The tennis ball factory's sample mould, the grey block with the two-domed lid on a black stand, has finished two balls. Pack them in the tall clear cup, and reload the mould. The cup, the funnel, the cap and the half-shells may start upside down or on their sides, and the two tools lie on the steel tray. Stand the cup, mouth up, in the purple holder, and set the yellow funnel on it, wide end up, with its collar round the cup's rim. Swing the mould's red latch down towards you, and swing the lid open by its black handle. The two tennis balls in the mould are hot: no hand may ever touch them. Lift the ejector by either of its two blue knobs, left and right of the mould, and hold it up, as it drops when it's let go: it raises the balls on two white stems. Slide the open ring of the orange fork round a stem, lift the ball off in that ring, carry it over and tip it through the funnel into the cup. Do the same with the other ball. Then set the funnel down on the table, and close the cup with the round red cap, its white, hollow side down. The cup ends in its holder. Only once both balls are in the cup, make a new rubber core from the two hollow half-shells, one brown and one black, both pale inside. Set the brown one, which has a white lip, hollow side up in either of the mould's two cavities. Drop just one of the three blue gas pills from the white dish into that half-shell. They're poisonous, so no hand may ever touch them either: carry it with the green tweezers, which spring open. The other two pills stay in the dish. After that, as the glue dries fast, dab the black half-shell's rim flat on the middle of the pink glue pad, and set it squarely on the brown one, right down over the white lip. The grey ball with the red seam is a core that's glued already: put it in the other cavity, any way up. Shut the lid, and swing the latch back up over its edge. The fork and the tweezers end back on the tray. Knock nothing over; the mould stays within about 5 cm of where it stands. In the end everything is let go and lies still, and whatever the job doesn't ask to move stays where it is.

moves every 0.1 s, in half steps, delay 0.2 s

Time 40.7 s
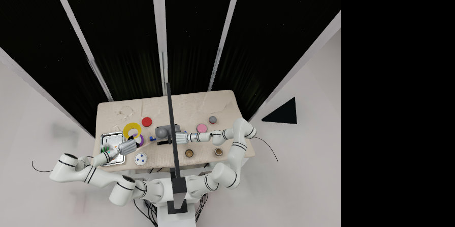C560 R510810375499599517401502485017e591713347 L432781360496587550600500509038e390688301

R500514487528504509500
R500514487526504507500
R498516488529504507500
R500516490529502507500
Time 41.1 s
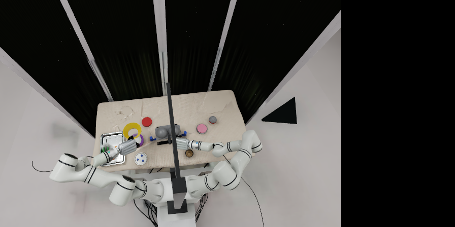C560 R510812374496591541401502486017e603731337 L432781360496587550600500509038e390688301

R500516490529502507500
R498518491532502508500
R499518493533500506500
R498518494532500505500
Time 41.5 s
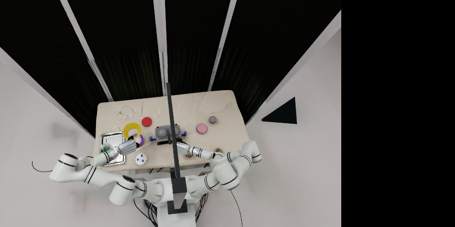C560 R510815373492576564401501487017e604746327 L432781360496587550600500509038e390688301

R499518496532500505500
R499512496518500503500
R499512496518500503500
R497516497529500504500
